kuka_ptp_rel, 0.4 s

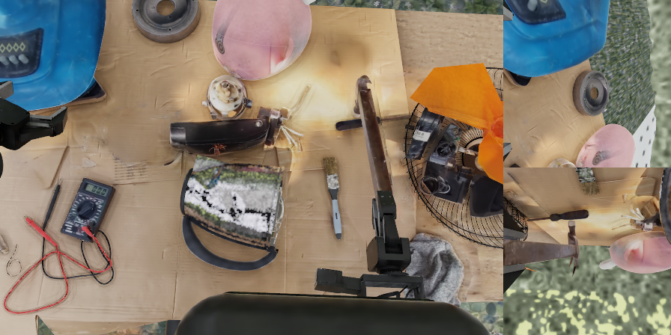R joints 27 -34 44 -110 62 47 -21, 305 -194 148, 97 1 -23, 23 2 97, 26. L joints 10 28 19 -98 5 33 -44, 460 428 197, 74 -31 -60, -38 -92 0, 107. Camera 160 37 971, 23 1 -97, 5 -100 0

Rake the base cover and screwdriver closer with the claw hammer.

R: PTP_REL {A1 0.75, A2 -2.99, A3 0.21, A4 -6.44, A5 2.37, A6 2.59, A7 6.02}
R: GRIP(0.0)
